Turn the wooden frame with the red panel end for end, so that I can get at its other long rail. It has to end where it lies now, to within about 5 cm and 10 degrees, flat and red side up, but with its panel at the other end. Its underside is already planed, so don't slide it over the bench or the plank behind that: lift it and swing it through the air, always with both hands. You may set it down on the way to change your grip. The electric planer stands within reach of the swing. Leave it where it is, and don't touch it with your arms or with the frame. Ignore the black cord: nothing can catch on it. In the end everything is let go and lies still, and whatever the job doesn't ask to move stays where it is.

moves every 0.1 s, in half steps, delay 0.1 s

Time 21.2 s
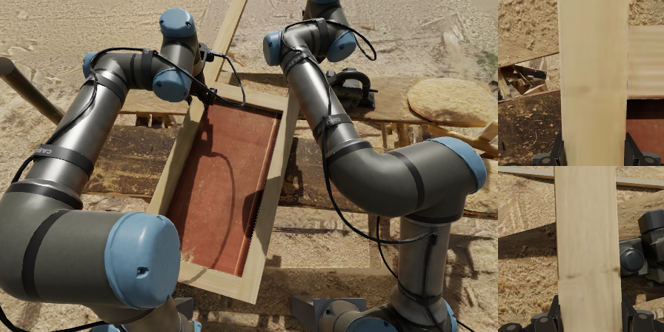C568 R553682422506598520595501467051 L462681382501600505595501468051

R556492413502542500490 L511494556502542500490
R550494410502542500490 L514496551500542500490
R541496398500542500490 L518496541500542500490
R537494392500542500490 L520496537500542502490
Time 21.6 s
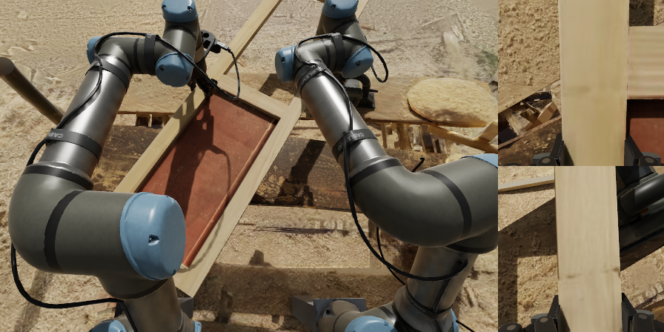C568 R563680406511598519583501444051 L464680391502600505583501444051

R528492381500544500490 L523494527500544502490
R522492375502544500490 L525494521500544502490
R514490369500542500490 L527492513500542500490
R510490369500540500490 L530492507498540500490
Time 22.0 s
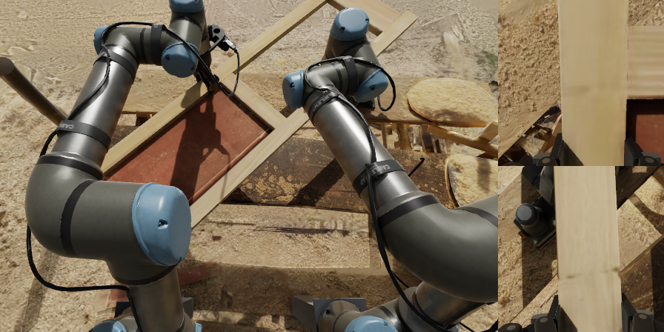C568 R567679383516598516565502424051 L468678396503600505565502424051

R502492366500540500490 L532492499498540500490
R498494364500538500490 L534494492498538500490
R492498364498538500490 L535498486498538500490
R488500366498536502490 L537498482498536502490
